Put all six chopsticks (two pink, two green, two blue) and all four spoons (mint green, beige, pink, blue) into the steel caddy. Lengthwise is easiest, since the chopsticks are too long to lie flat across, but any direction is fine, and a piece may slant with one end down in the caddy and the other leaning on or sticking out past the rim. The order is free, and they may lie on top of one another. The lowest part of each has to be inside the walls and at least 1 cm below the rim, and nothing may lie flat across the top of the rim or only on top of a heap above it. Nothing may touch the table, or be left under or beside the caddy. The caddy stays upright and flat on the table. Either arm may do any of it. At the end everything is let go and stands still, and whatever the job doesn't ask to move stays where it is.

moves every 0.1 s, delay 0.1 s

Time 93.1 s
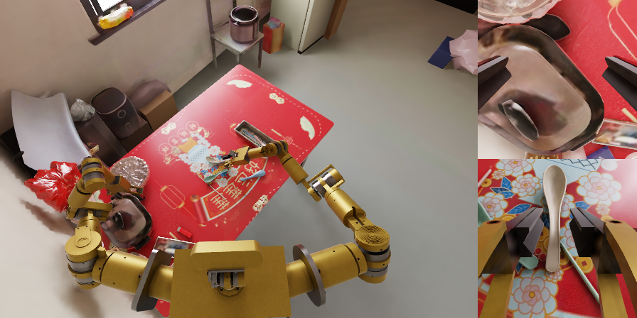C562 R466822416435572524535500594030e576759345 L361801354500600503600500502091e325756325

R500509498
R499504499
hold
hold
hold
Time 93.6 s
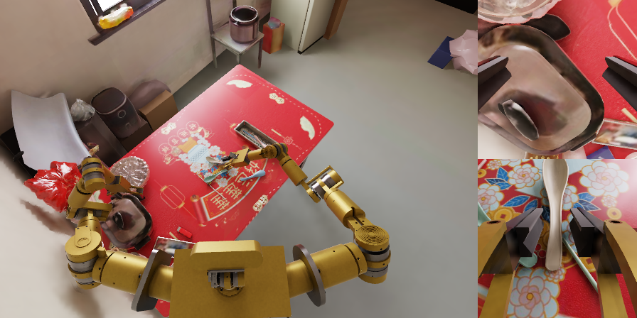C562 R466826415435572524535501594030e575760344 L361801354500600503600500502091e325756325

hold
R500500500500500500470
R500500500500500500470
R500500500500500500482
R500500500500500500488
R500500500500500500488
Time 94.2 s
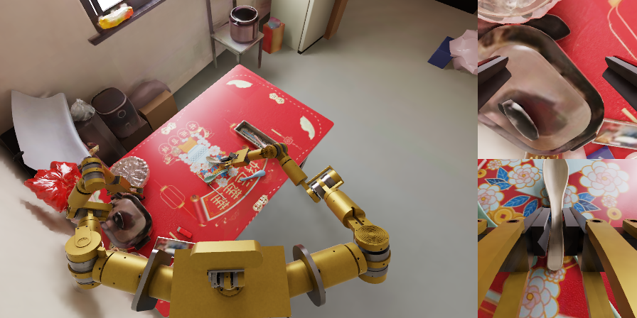C562 R466826415435572524535501594013e575760344 L361801354500600503600500502091e325756325

R500500500500500500488
R500485500
R500471500
R512461513501504500490
R525457524501508500490
R538473535501511499490
R546490543501514499490
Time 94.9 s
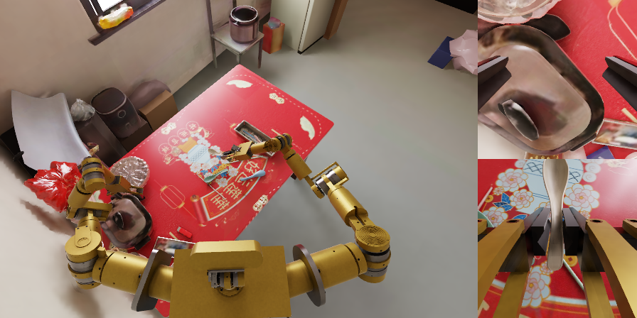C562 R472810421437572528542502591013e580756348 L361801354500600503600500502091e325756325

R549496544501515499490
R550498543501515499490
R550498542500515499490
R550498542500515499490
R547499541500514500490
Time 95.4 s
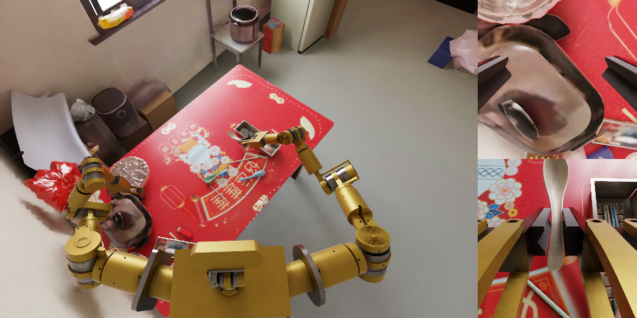C562 R497808444448573545566500575013e589754351 L361801354500600503600500502091e325756325

R544501539500514500490
R528510524500509500490
R511517509
R504512502
R501505500
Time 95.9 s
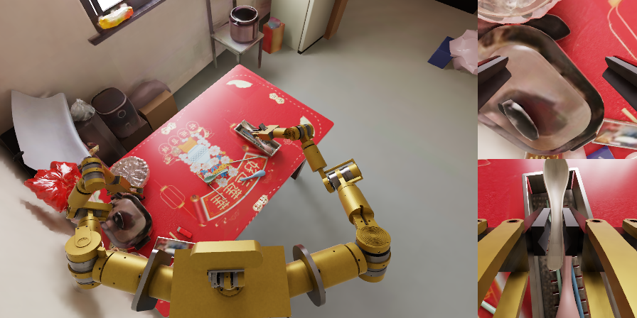C562 R512812458456573553577500564013e591752352 L361801354500600503600500502091e325756325

hold
hold
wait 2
R500508500500501500490
R499516500
R499517498
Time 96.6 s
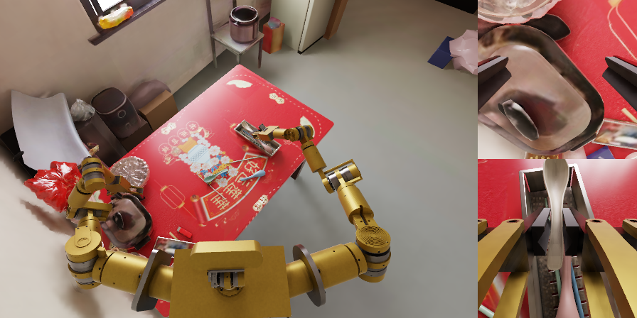C562 R512814459456572553577500563013e590753351 L361801354500600503600500502091e325756325

R500514498
R500507499500500499514
R500503499500500499512
R499500500500500500510
hold
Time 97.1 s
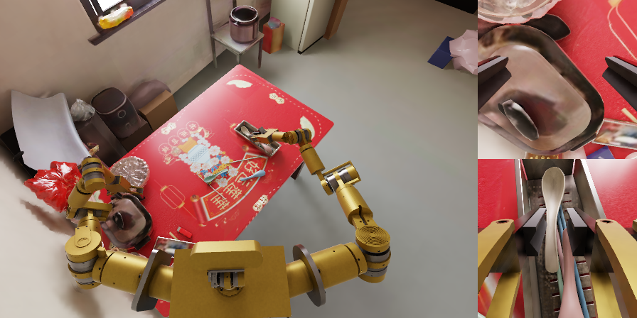C562 R512819458457573553578499563022e590755350 L361801354500600503600500502091e325756325

hold
hold
hold
hold
R500490500
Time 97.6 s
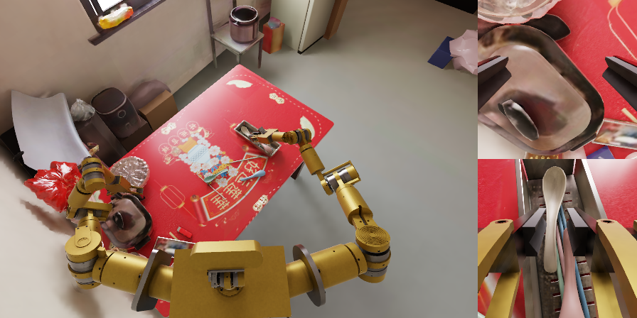C562 R512819458457573553578499563023e590755351 L361801354500600503600500502091e325756325

R500480500
R497472492500493500500
R494469482500487499500
R491480472500481499500
R488494462499474499500
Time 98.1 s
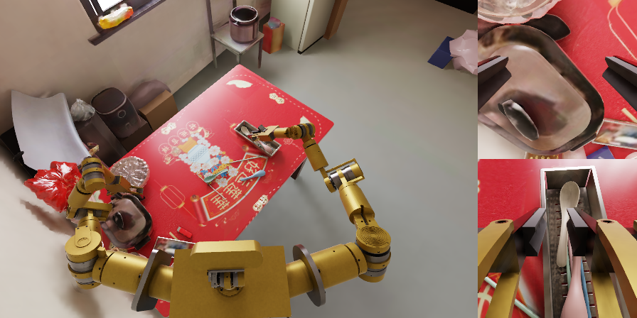C562 R509808451450574546567499574023e592752352 L361801354500600503600500502091e325756325

R489501459498473499500
R488500460499474499500
R488500461499475499500
R487501462498475499500
R489507473499482500500
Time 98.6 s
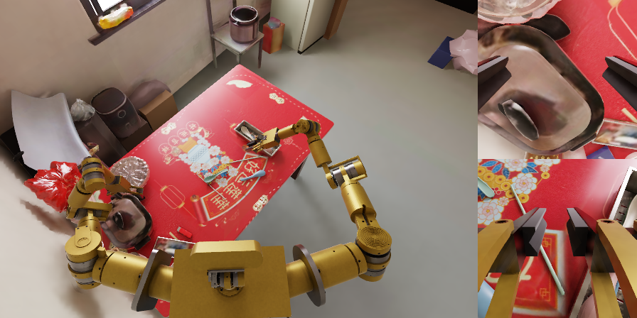C562 R503810426437577511516500599023e592747355 L361801354500600503600500502091e325756325

R492514483499490500500
R496515492499495500500
R497511498
R498505500
R500501500
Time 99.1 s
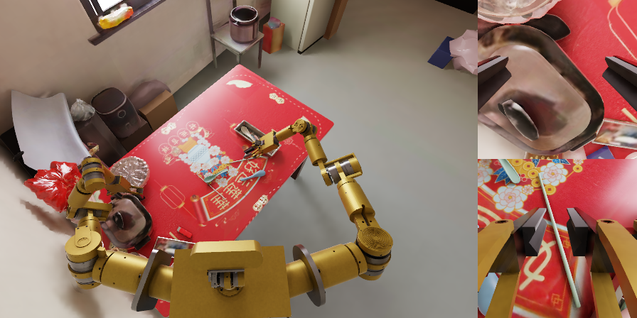C562 R501816422436577504507501600023e587743356 L361801354500600503600500502091e325756325

hold
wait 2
R499510500
R499520500501500499500
R499521499
R499520498
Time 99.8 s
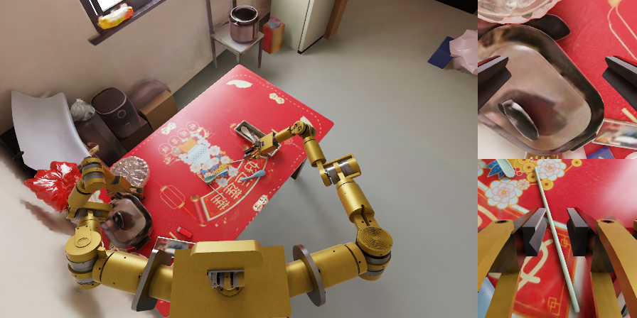C562 R501820423436577505507499600023e585743355 L361801354500600503600500502091e325756325

R499513499
R499509499
R499504499
hold
hold
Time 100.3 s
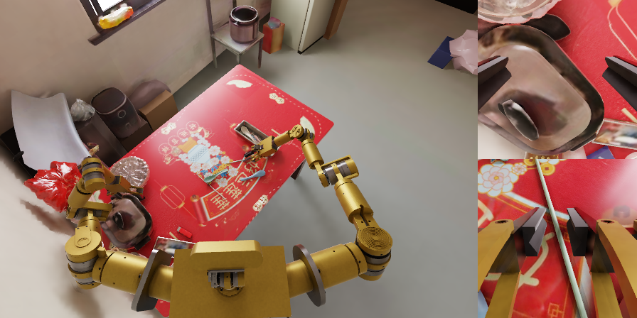C562 R500826422436577505507500600023e583744355 L361801354500600503600500502091e325756325

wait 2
R501501500
R500503500
R500503500500500500477
R500500500500500500477
R500500499500500500488
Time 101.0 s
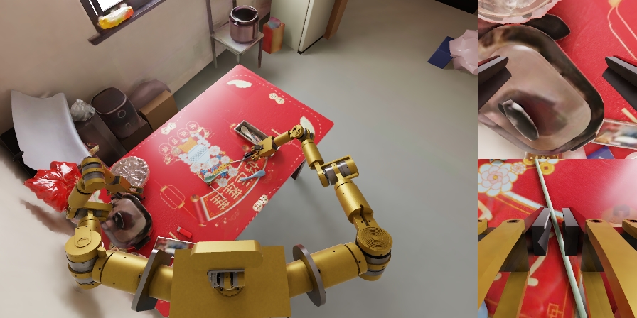C562 R501826422436577505507500600009e583744355 L361801354500600503600500502091e325756325

R500500500500500500495
R501501500500500500495
R499499501500500500495
R501501500
hold
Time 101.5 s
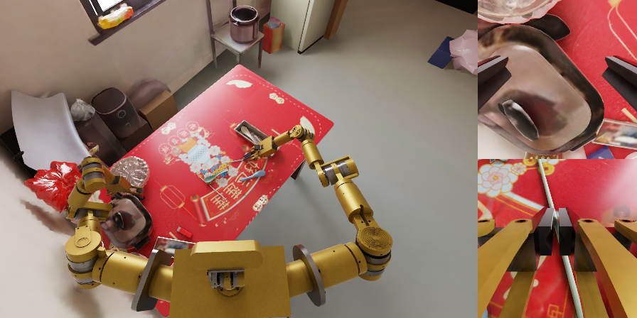C562 R500826422436577505507500600005e583744355 L361801354500600503600500502091e325756325

hold
hold
hold
R500485500
R500470500
R509463513500509500495
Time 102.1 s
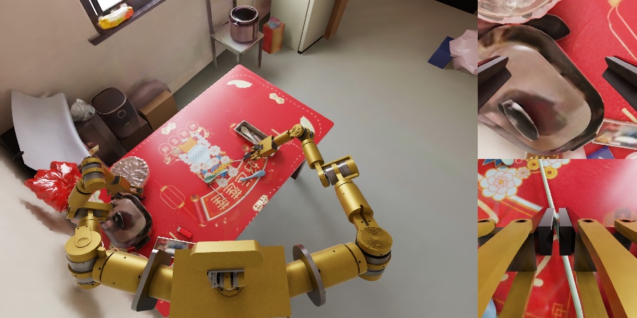C562 R500823421436577504507501600005e585745355 L361801354500600503600500502091e325756325

R517458525500518500495
R526476533500524498496
R530491540500529498496
R530496539500531499496
R530497539499531499496
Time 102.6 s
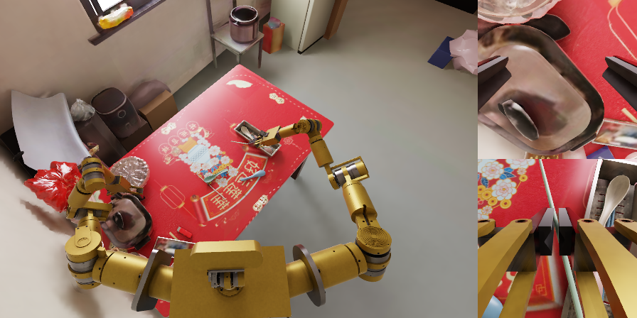C562 R510807438444578529549502587005e596748354 L361801354500600503600500502091e325756325

R528498537499529499496
R525498536500527498496
R513506521500516499496
R502515507500506500496
R501512502
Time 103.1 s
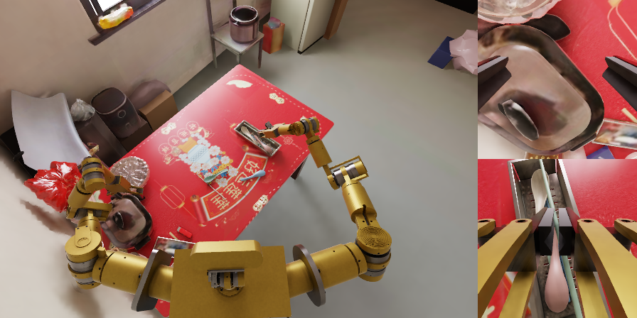C562 R522809455464579550582502557005e595749354 L361801354500600503600500502091e325756325

R500504499
hold
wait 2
R500504501504498502496
R500506501508496505496
R503518499504498503496
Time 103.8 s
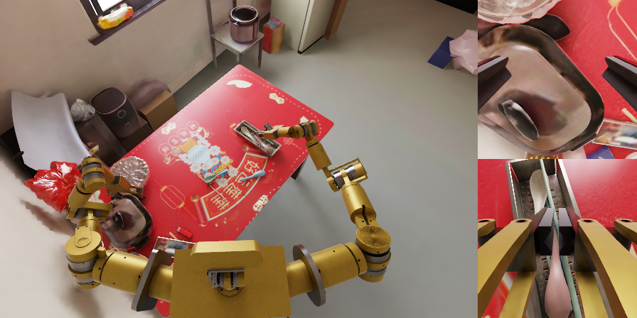C562 R521811456459574553581502559005e596753352 L361801354500600503600500502091e325756325

R505529498
R501520499
R500513498
R500506499500500500514
R500502500500500500512
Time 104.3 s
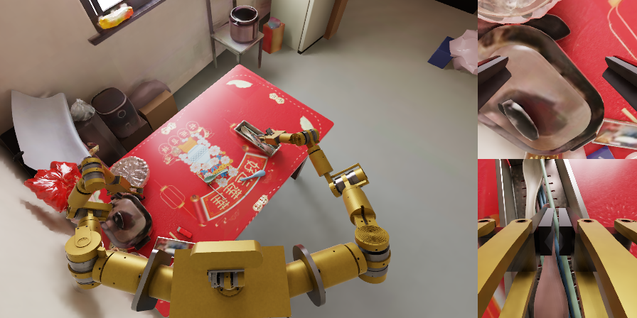C562 R522820456460574554581502559005e599758349 L361801354500600503600500502091e325756325

R500500500500500500509
hold
hold
hold
hold
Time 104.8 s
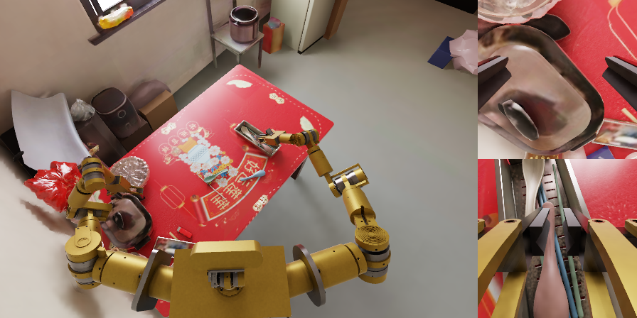C562 R522820456460574554581502559015e599758349 L361801354500600503600500502091e325756325

hold
hold
hold
R500488500
R500477500
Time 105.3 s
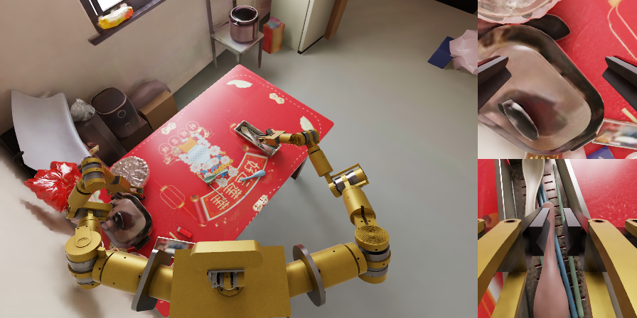C562 R522820455460574553581502559015e599758349 L361801354500600503600500502091e325756325

R497470487501491498516
R493467474500483497516
R492481461499476497510
R490494451500469496500
R490501448499468495500
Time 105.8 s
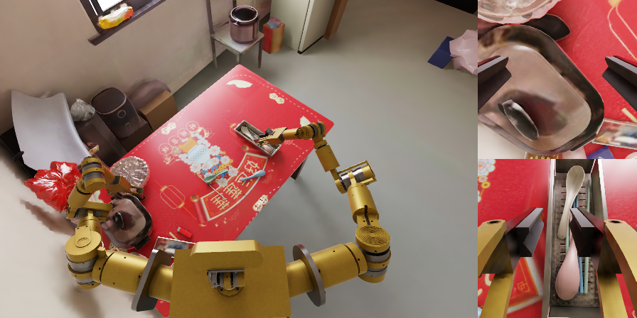C562 R518807441448576539558498581030e604753351 L361801354500600503600500502091e325756325

R490501448498469495500
R488500448498469496500
R487499448499469496500
R486499447499468495500
R485499449499468496500
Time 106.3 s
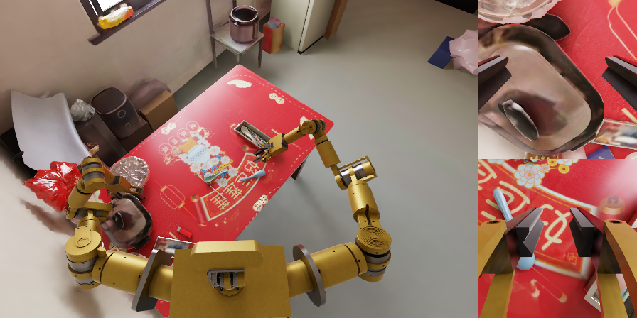C562 R513810408445583498493498600030e601747354 L361801354500600503600500502091e325756325

R486505459499475497500
R489512469499481497500
R494515483499490498500
R496514496
R499508499
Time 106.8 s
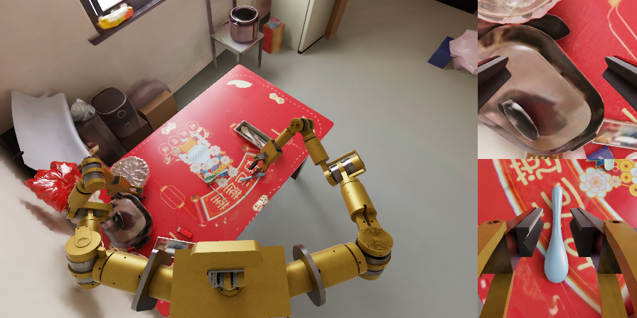C562 R509814394451585482464500593030e591743356 L361801354500600503600500502091e325756325

R500502498
hold
hold
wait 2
R500511500500500501500
R500523499
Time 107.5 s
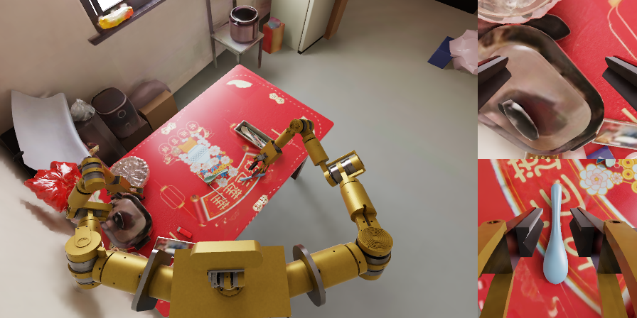C562 R509816394451585482464499593030e591744355 L361801354500600503600500502091e325756325

R500525497
R500522498
R500515499
R500509499
R499504499
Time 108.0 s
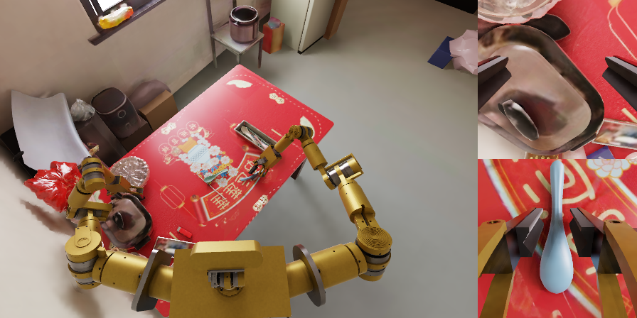C562 R509827394450585482464500593030e590748354 L361801354500600503600500502091e325756325

hold
hold
hold
R500501500500501500470
R500501500500501500470
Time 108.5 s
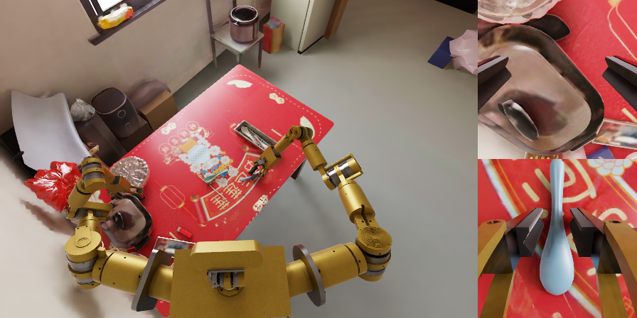C562 R509827394450585482465500594024e590748354 L361801354500600503600500502091e325756325

R501501500500500500482
R500500500500500500485
R500500500500500500485
R500500500500500500485
R500486500
R500472500
R505462514501507500490
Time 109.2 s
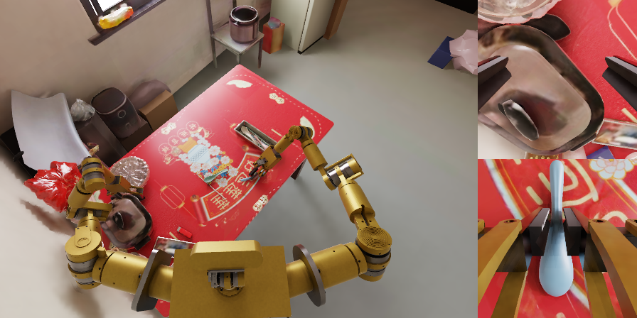C562 R509824393451585481465500594015e591748354 L361801354500600503600500502091e325756325

R509455527501514500490
R516471544501522500490
R520488557501529500490
R523495557500530500490
R523497556500530500490
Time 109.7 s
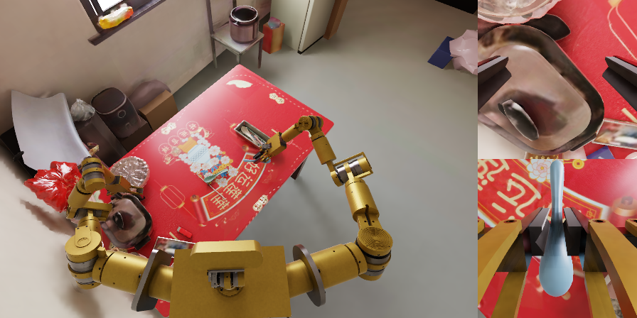C562 R515810414447585502503500600015e598744356 L361801354500600503600500502091e325756325

R522497556500530500490
R521497556500530500490
R520499553501528500490
R517499550501526500490
R510508530500516500490
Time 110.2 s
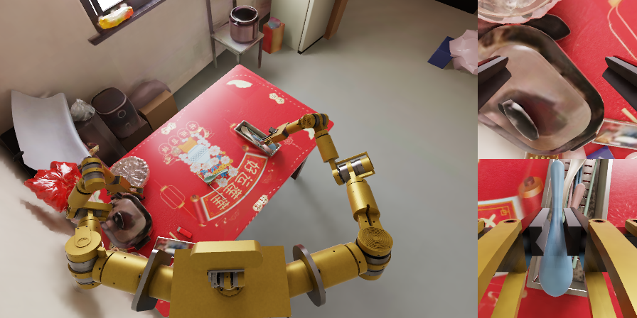C562 R528811447459585532561500579015e598742356 L361801354500600503600500502091e325756325

R501515510500505500490
R499511503
R498503499
hold
hold
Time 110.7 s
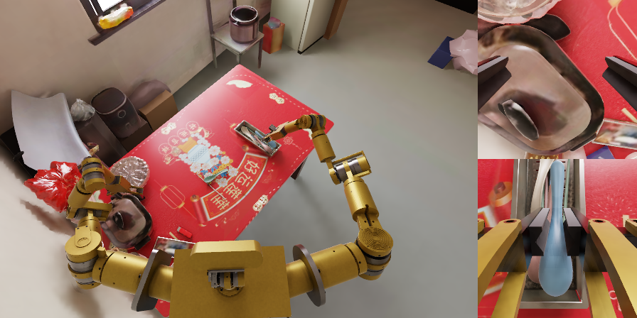C562 R528814450461585534565500576015e595741356 L361801354500600503600500502091e325756325

hold
R500505501500499501490
R500512502501498502490
R500512500
R501511499
R500506500500500500514
R499502499500500500509
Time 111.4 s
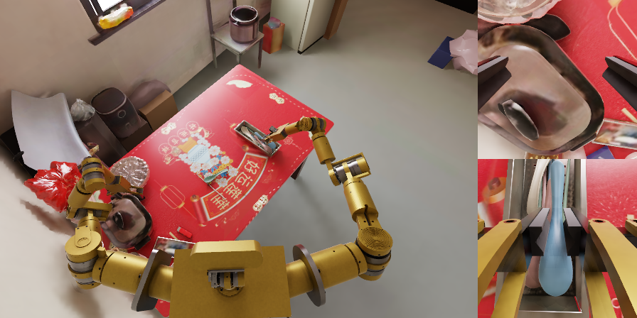C562 R529818450459584534564500577015e595743356 L361801354500600503600500502091e325756325

R499500500500500500507
hold
hold
hold
hold
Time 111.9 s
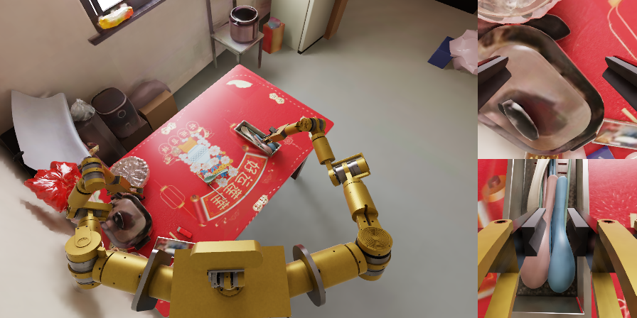C562 R528819450459584534564500577023e595744356 L361801354500600503600500502091e325756325

R500491500
R501482500
R488473492502494501511
R477468483504488501511
R464481473506482501508
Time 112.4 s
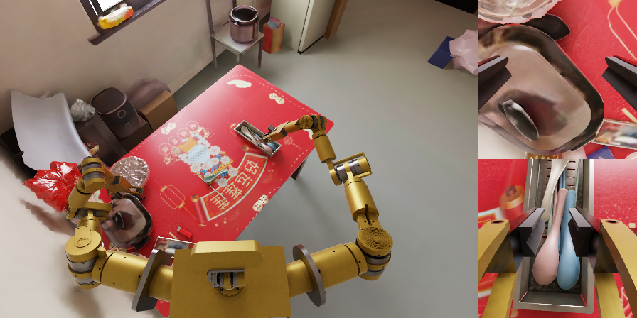C562 R523809446455583532557499582032e596744356 L361801354500600503600500502091e325756325

R454495465508477502500
R450502460507476502500
R450502460507477502500
R449501460507477502500
R449502459507476501500
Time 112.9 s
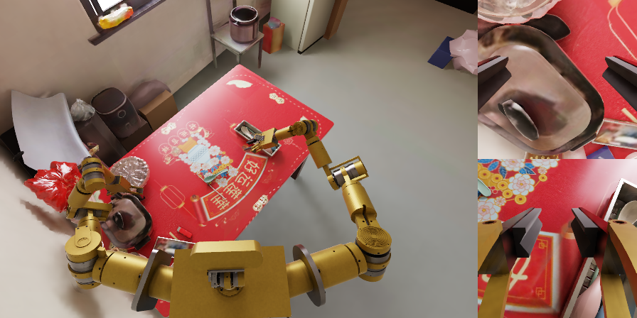C562 R501806428441578522521488597033e594749353 L361801354500600503600500502091e325756325

R448500460507476502500
R448499460507476502500
R448500460506477502500
R448499460506477502500
R458505468505482502500
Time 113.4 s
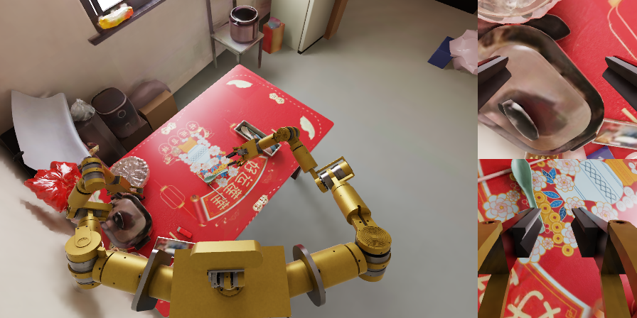C562 R475808406433574503476474594033e581750351 L361801354500600503600500502091e325756325

R468512476504487502500
R483515486502493501500
R494514495
R499508499
R500502498
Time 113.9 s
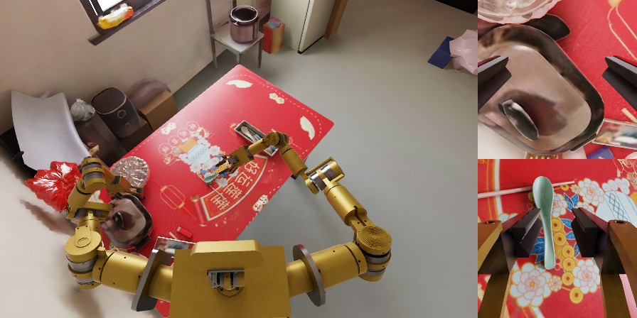C562 R464813398431573496462468587033e572749349 L361801354500600503600500502091e325756325

hold
hold
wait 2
R500511501
R500522502499500499500
R500522500
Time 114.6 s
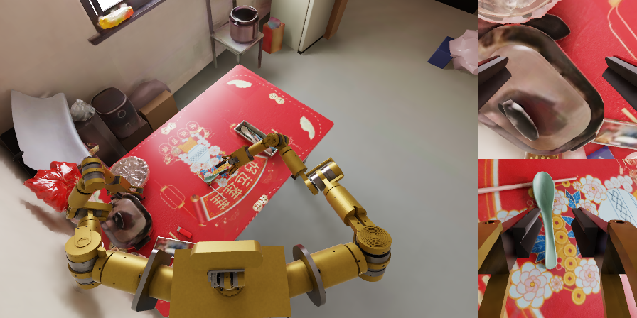C562 R464817398432573496462469587033e571749349 L361801354500600503600500502091e325756325

R498517499
R498512499
R499508499
R500504500
hold
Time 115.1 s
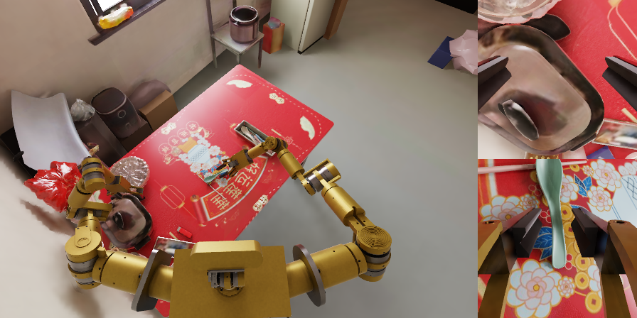C562 R464824398432573495462470587033e568749348 L361801354500600503600500502091e325756325

hold
hold
R500500500500500500466
R500500500500500500466
R500500500500500500479
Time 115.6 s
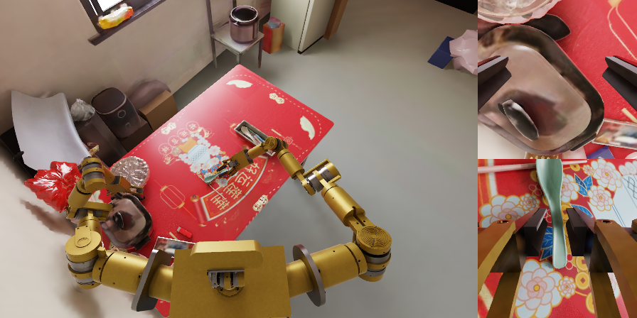C562 R464824398432573495462470587012e568749348 L361801354500600503600500502091e325756325

R500500500500500500489
R500500500500500500489
R500500500500500500489
R500487500
R500475500
R508465509500505500490
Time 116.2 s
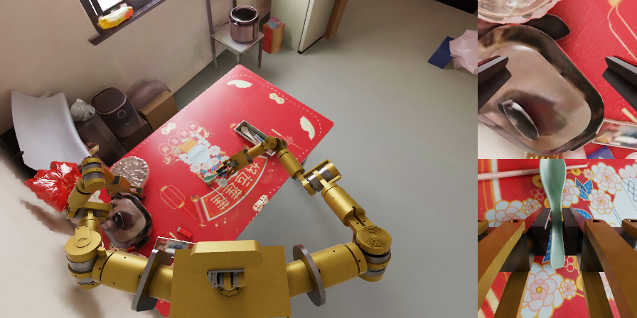C562 R464822397432573495461471587012e569749348 L361801354500600503600500502091e325756325

R515456519498511501490
R527472533497518501490
R536490544495525501490
R540498545495527501490
R541500544494527501490
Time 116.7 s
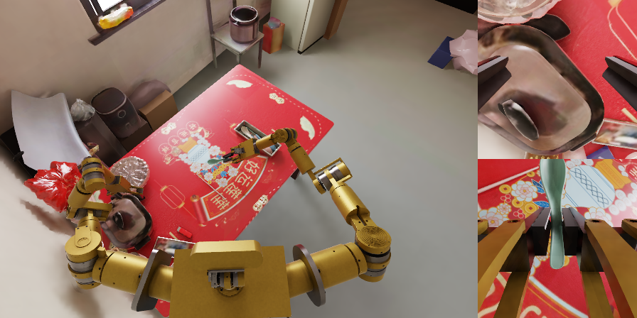C562 R477806415432572515498478598012e582752351 L361801354500600503600500502091e325756325

R541500544494527501490
R540499545494527501490
R539499544494527501490
R538498544494527501490
R538497544494527501490
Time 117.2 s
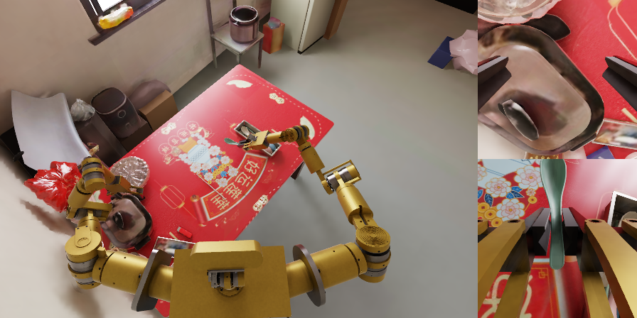C562 R495807437443574536544490589012e589753351 L361801354500600503600500502091e325756325

R537496544494527502490
R533498540494525502490
R531501537495523501490
R516507522497513501490
R503513507499504501490
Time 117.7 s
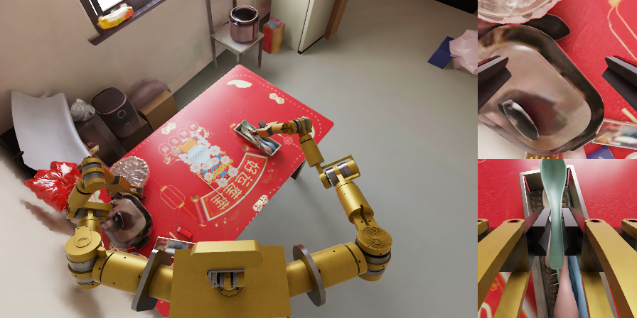C562 R514808459462578550580500560012e586746354 L361801354500600503600500502091e325756325

R501510501
R500504499
hold
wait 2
R500511500502500501490
R500521501504499502490
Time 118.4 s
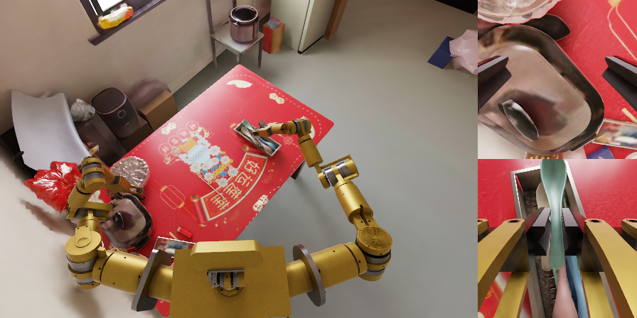C562 R513811460462577552581500558012e585747354 L361801354500600503600500502091e325756325

R502523499
R503520497
R501510498499500499514
R500503499499500500513
R499500500500500500511
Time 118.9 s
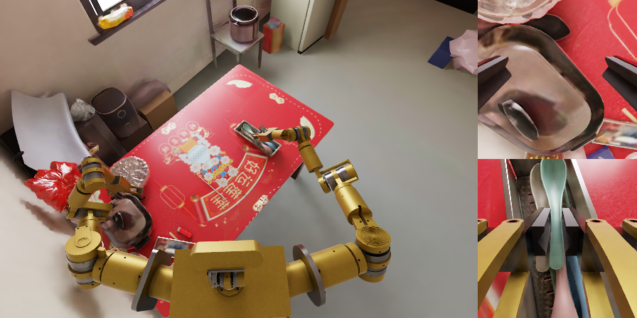C562 R514819460462576553581500559017e586752351 L361801354500600503600500502091e325756325

hold
hold
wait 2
R500491500
R500482500
R491473491
